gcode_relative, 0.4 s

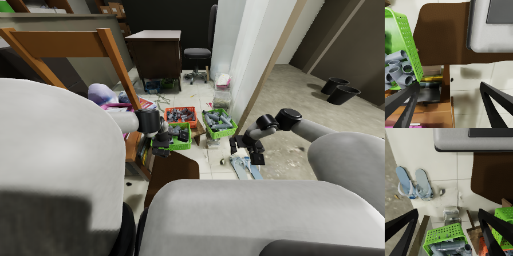R 339 -181 241, -4 3 -100, 1 100 3, 89. L 351 182 259, 1 0 -100, -100 0 -1, 89. Base. Camera 64 60 700, 69 -1 -72, 0 -100 1

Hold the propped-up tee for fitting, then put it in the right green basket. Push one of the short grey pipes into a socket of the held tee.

T2 G91 G1 X0.0 Y0.0 Z0.0 A0.0 B0.0 C0.0 S89.2
M100 (base) 19.9 2.8 -0.4
